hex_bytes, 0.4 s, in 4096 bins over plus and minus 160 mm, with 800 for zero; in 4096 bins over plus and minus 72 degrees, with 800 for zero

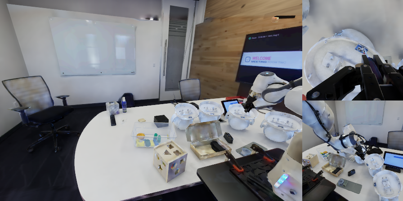R 798 401 906, 18 92 35, -98 18 2, 14. Camera 655, 1 35 94, 100 -3 0

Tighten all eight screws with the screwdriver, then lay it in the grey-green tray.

7FF8017F9800800800FFF
